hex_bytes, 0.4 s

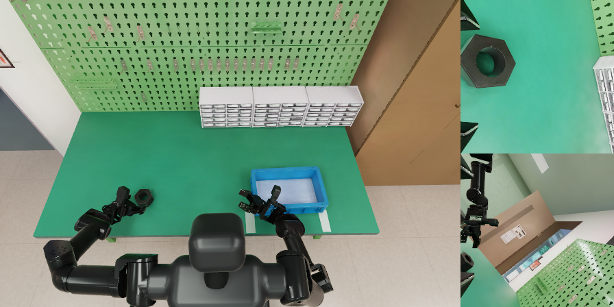R 29 1168 573, -90 -32 28, 4 58 82, 107. L -471 1319 623, 41 64 66, 85 0 -53, 107. Camera 1403, 0 82 57, 100 0 0

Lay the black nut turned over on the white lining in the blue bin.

8008008008008008000087977667E084380B7DB000
